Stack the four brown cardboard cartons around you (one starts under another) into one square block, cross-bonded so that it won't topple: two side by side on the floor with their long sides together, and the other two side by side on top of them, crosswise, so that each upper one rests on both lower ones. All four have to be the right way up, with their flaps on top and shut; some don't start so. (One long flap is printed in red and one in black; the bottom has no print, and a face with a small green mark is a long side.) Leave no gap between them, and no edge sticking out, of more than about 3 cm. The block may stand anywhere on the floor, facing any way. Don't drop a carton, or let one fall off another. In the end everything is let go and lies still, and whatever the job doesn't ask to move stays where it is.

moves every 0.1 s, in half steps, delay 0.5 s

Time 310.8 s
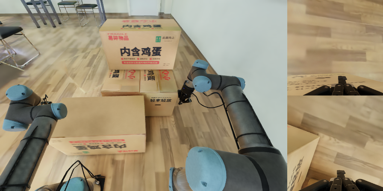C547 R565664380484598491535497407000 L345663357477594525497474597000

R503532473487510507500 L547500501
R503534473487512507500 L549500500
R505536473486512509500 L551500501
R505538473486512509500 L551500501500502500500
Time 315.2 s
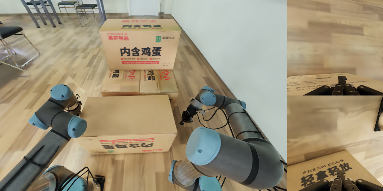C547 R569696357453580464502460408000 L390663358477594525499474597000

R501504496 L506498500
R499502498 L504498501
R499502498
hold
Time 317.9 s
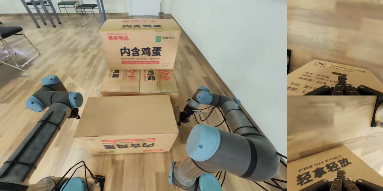C547 R564698357453577458502453412000 L385672355510599488479514597000

R489498506 L498532494472486474500
R489498506498500501500 L498536494469484471500
R487498507497498499500 L500538494468484469500
R489498506 L500532494472486474500
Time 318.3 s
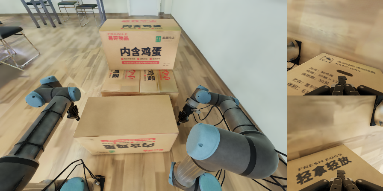C547 R563698358453577456503452412000 L385677355526593475475531592000

R489498506497498499500 L500536494469484471500
R487498507 L502538493468482469500
R491498505 L501532496472486474500
R489498506496500501500 L502534495469484471500
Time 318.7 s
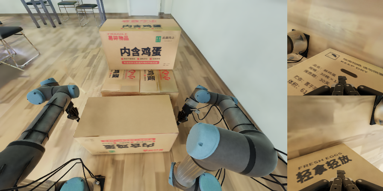C547 R561698358453576456503451413000 L385681354538586466474545585000

R487498507 L504536494467484467500
R486498507496500499500 L506538494462480464500
R484498508 L509540495459480461500
R487498507 L507530495468484469500
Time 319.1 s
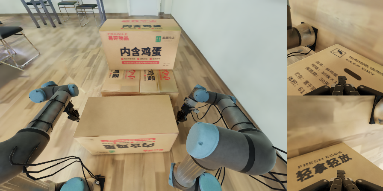C547 R560698359453576455503450413000 L385685353551576459475559577000

R487498507497498499500 L508530497468482469500
R487498507 L509528497468482469500
R489498506 L508524497472486474500
R489498504 L509522497471484472500
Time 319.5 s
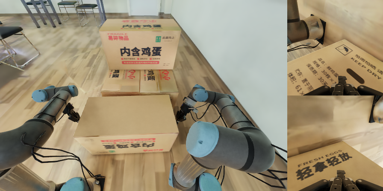C547 R559698359453575453503449414000 L386689353563562453479572566000

R487498505 L509520497470484470500
R489498504 L509518497472486474500
R487498505 L512516498478488478500
R487498505 L515514499481490483500
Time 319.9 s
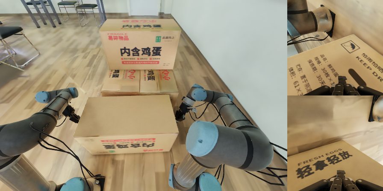C547 R557698360454575452503448415000 L387692352574546451485583554000

R486498503 L515512499485492486500
R488498502 L515512499487494488500
R488498502 L514512497490496489500
R491500503 L514510497490496491500
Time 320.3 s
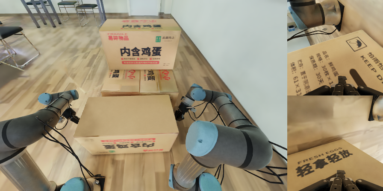C547 R556697360454574452503447415000 L388695352581532451492590544000

R491500503 L514510497491496493500
R491500503 L512508498492496494500
R492500503 L509508497494498494500
R492498503 L509506497494498496500
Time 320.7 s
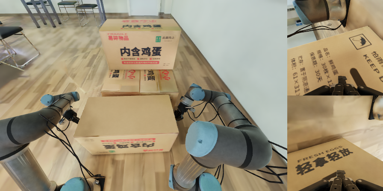C547 R554697360454574452504447415000 L390696352584524452496592538000

R492498501 L509504497
R492498501 L509504497
R490498501 L509504497
R490498501 L508504497
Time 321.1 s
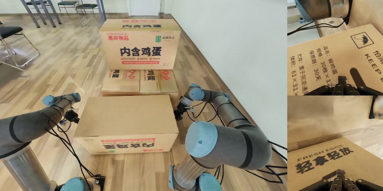C547 R553697360454574452503447415000 L392697352586520452498594535000

R490498501 L508502497
R492498501 L508502497
R492500501 L508502497
R492500501 L508500499
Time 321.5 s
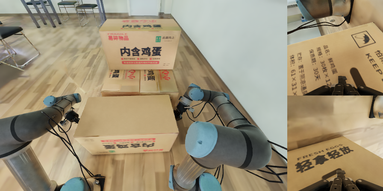C547 R552697360454574452504447415000 L393697352586518453499594534000

R492500501 L508500499
R492500501 L508500499
R492498501 L508500497
R494498500 L506500498
